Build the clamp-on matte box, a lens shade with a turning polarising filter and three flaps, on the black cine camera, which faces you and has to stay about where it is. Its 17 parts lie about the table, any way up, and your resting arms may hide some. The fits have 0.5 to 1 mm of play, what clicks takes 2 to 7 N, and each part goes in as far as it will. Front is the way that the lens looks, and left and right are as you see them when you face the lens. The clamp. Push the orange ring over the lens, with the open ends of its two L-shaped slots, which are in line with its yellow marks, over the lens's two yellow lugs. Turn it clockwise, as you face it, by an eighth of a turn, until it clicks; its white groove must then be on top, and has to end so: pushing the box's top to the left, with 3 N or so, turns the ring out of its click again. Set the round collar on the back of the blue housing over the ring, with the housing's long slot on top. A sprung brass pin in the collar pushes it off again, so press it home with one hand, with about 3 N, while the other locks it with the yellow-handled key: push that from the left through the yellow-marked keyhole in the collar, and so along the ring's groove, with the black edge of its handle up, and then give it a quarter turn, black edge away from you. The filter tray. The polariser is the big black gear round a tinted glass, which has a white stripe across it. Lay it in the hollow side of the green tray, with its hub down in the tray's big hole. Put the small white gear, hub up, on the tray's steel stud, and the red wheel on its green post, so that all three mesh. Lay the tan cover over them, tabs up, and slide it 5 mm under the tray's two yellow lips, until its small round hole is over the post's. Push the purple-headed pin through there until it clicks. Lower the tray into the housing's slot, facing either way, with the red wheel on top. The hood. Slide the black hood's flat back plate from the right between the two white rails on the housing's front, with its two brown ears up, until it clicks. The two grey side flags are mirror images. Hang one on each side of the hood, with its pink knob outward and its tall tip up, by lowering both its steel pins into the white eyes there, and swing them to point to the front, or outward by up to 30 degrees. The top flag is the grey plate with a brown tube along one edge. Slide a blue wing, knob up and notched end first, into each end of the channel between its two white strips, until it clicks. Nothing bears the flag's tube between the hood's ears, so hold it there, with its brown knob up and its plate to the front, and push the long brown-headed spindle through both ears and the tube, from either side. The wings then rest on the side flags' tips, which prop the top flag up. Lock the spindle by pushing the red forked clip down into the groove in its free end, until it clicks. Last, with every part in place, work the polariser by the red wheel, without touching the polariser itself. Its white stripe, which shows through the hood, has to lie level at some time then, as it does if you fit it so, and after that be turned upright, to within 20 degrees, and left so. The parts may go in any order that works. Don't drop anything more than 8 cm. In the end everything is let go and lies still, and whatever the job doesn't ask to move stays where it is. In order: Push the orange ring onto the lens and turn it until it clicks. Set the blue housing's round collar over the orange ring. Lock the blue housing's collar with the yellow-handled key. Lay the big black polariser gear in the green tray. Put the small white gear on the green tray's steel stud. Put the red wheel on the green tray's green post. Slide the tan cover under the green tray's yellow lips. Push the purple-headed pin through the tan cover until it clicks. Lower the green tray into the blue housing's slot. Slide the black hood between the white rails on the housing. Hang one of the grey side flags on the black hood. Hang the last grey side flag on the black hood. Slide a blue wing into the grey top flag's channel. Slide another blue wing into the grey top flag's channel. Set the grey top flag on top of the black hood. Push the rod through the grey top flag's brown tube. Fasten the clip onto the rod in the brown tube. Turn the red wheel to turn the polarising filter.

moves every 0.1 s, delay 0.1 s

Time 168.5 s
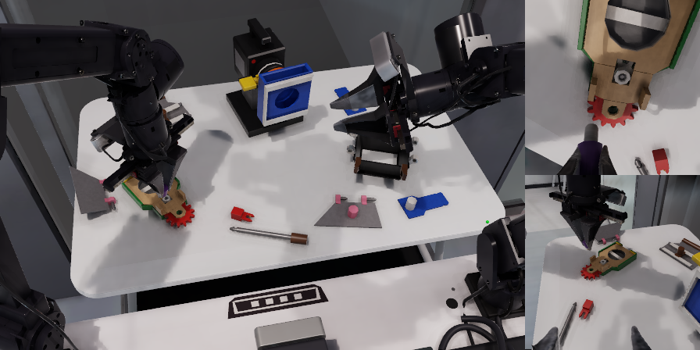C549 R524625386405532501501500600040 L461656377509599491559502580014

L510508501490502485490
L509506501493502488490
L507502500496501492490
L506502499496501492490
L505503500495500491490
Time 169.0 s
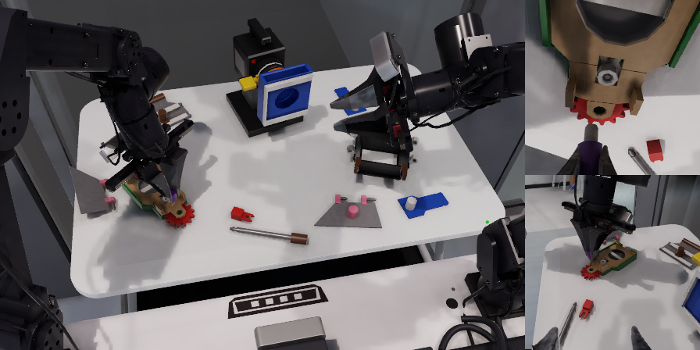C549 R524625386405532501501500600040 L464660378525595480561501579014

L505504499494500491490
L505504499494501490490
L506502499495501492490
L505499498497500495490
L504496499499500497490
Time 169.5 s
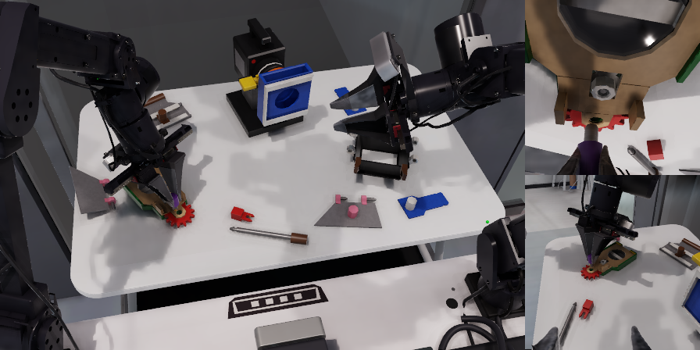C549 R524625386405532501501500600040 L464663378534590472561501579014

L504496499
L504496499
L504496499
L503497500
L502498500
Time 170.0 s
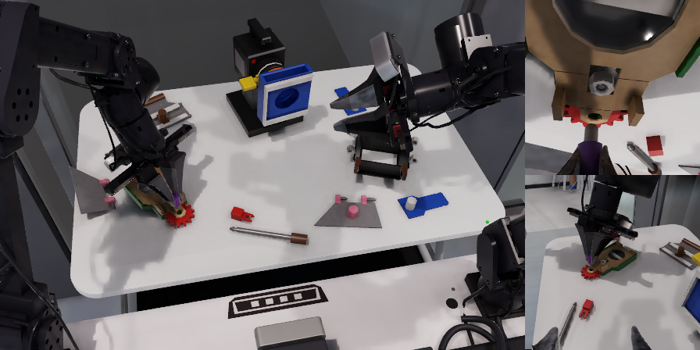C549 R524625386405532501501500600040 L464663378535589472562501579014

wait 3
L501500499
L501501499
L501503499
L501506500
L501505500
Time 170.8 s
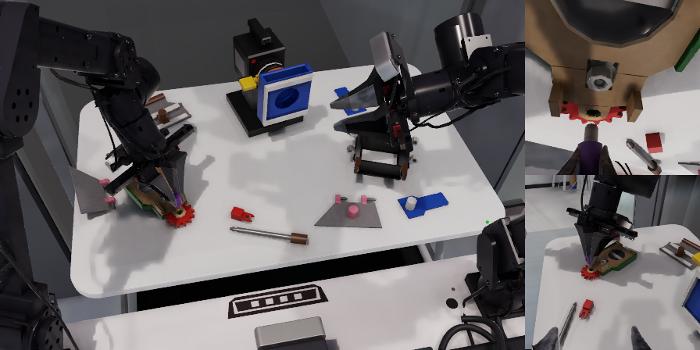C549 R524625386405532501501500600040 L465663377536589472562500579014

L500504500
L500503499
L500503500
L500503500
L500503500
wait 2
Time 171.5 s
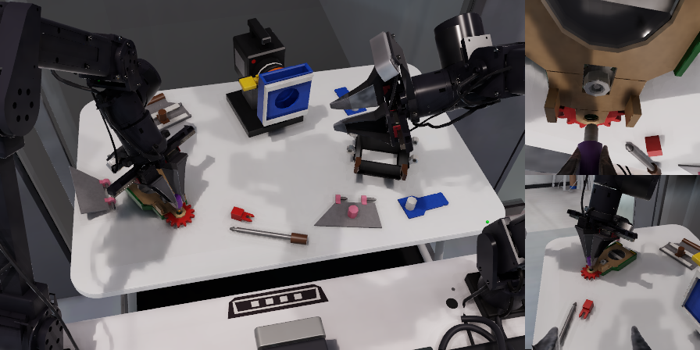C549 R524625386405532501501500600040 L465664378536589472562500579014

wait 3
L499501500
L499502500
L499502500
L499503500
L499503500
L499503500
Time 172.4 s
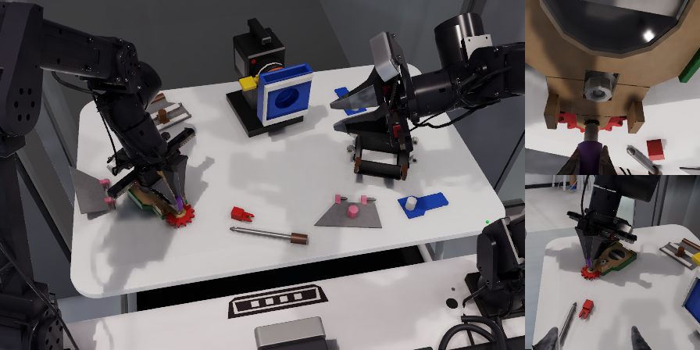C549 R524625386405532501501500600040 L465665377536589472562500579014

L499503501
L499504501
L499506500
L498508500
L498508499
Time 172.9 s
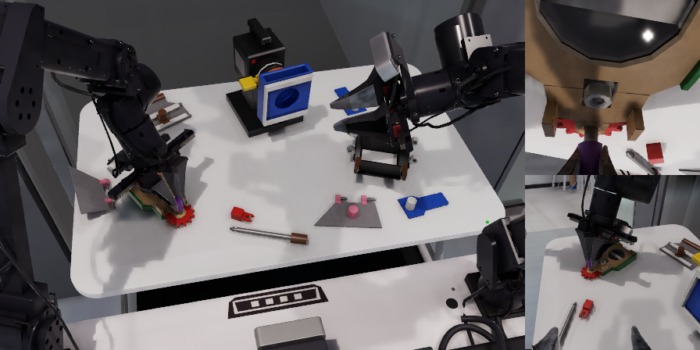C549 R524625386405532501501500600040 L465666377537589472561500579014

L498507500
L498505501
L497505501
L497505501
L497506501
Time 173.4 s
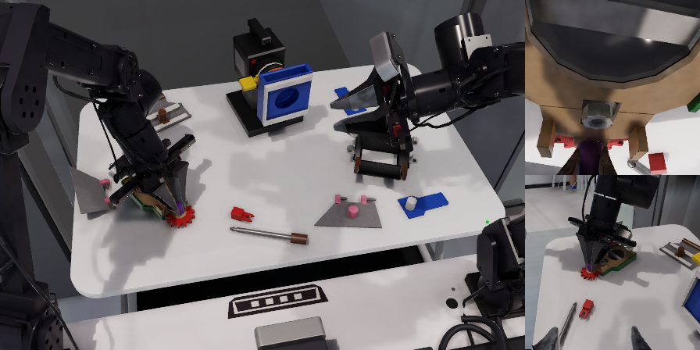C549 R524625386405532501501500600040 L465668377537588471561500579014

L497506500
L497505500
L497505500
L497505500
L497505500
L497505500
L497505500
L497505500
L497507500
L497508500
L497507500
L497507500500501503490
L497507500500501503490
L497507500500501503490
L497507500501501503490
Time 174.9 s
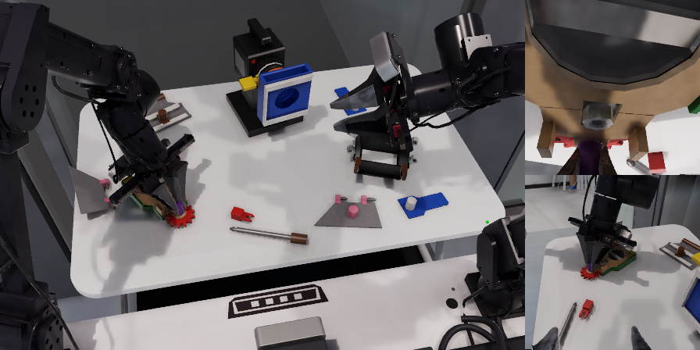C549 R524625386405532501501500600040 L465668377538588471561500579014

L497507500501501503490
L497507500501501503490
L497507500501502503490
L498503500501501502490
L499499500501500502490
L499500500500500502514
L498501500500500502510
L498501501501500501507
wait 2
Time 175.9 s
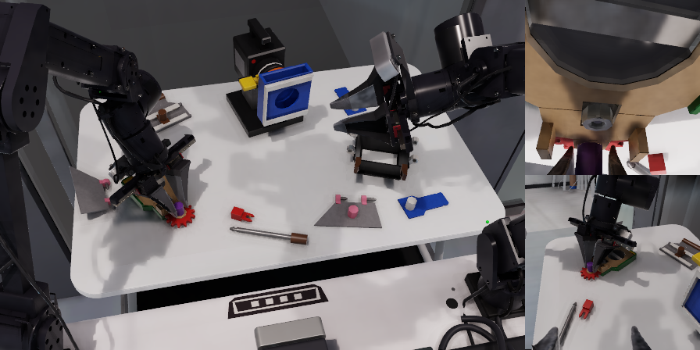C549 R524625386405532501501500600040 L465668377537588471561500579024

hold
L494489504503502501500
L490478507505504501500
L489475505511509502500
L490479500515513502500
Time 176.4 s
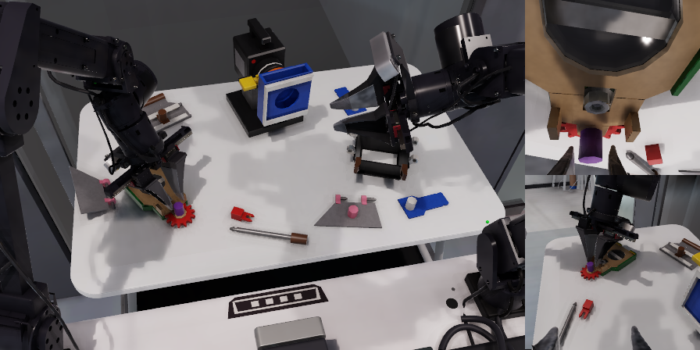C549 R524625386405532501501500600040 L463664379535590475563497577024

L491482498516515503500
L491483500517515503500
L491483500518515502500
L491484500518516502500
L492484500518516503500
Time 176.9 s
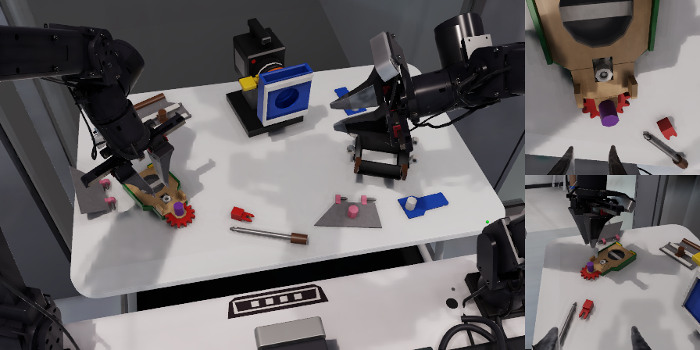C549 R524625386405532501501500600040 L458655377528596492578482560024

L492484500518516503500
L492483500518516503500
L492483501518515503500
R487508498499505497500 L492484502517514502500
R475515495498510495500 L493486502515513502500
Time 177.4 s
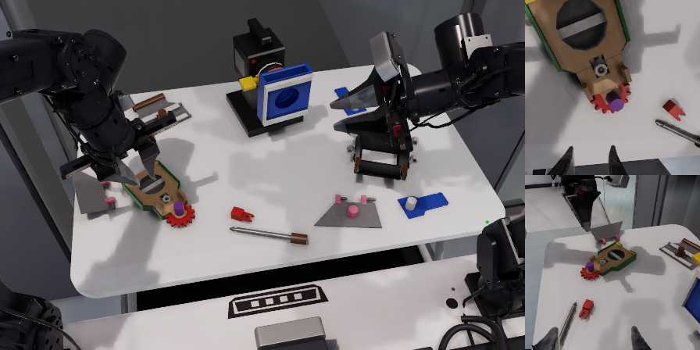C549 R524626386405533501501500600040 L455647376524596512590473534024

R473515499498513495500 L494488502513511502500
R472514503497515495526 L495489502513510502500
R470516502497516494526 L495488502513510502500
R470517502497516494515 L495487502513510502500
R470518502497517495500 L494487502513511502500
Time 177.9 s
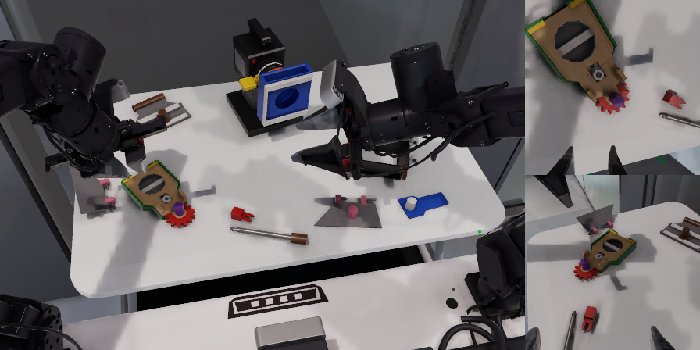C549 R510635381410542513516503599064 L452642374525593526595471513024

R470517502498517495500 L494487502513511502500
R470516502498517495500 L496487502513511502500
R470515503498517495500 L496487502514511502500
R469514503499517496500 L496487502514511502500
R469514503499517496500 L496486502513511501500
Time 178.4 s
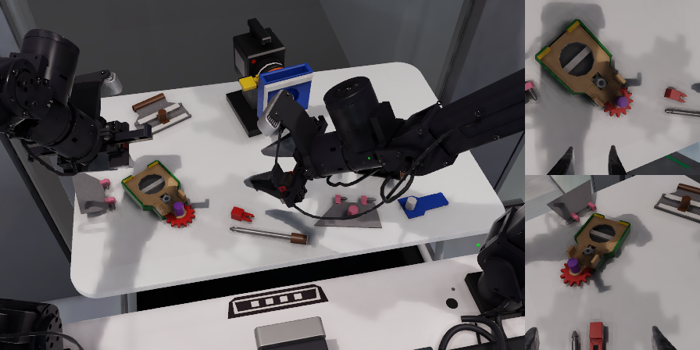C549 R495645378420554528537505593064 L449636373526588539596474494024

R469514503499516496500 L497486502513511501500
R469514503499516496500 L497486502514512502500
R470515501498516495500 L497486502514512502500
R471517501498517495500 L496485502514512502500
R473519501498517494500 L497485502513512501500
